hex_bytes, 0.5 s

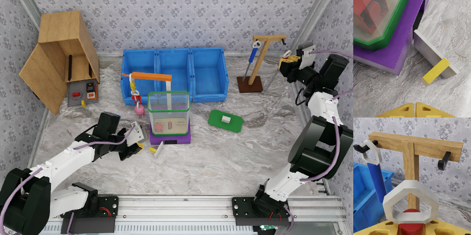R 393 677 622, -45 22 87, 89 3 45, 16. L -138 866 366, 62 74 25, 37 0 -93, 0. Camera 943, 0 87 49, 100 0 0

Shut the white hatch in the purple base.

7F47FB7FF7EF7F9808FFF800800800800800800FFF
